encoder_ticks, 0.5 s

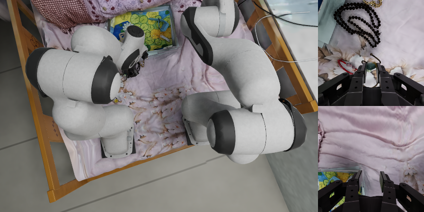R joints -3 -34 -2 -159 -1 125 43, 340 -249 274, 0 0 -100, -100 4 0, 34. L joints 3 1 -26 -162 18 145 -32, 269 127 76, -20 27 -94, -79 -62 -1, 19. Camera -102 9 1214, 15 -2 -99, -14 -99 0
2009,1663,2028,238,2037,3472,2539,34,2081,2058,1751,201,2252,3694,1678,19

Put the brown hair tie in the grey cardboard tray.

2009,1663,2028,238,2037,3472,2539,34,2077,2131,1748,388,2250,3565,1700,0
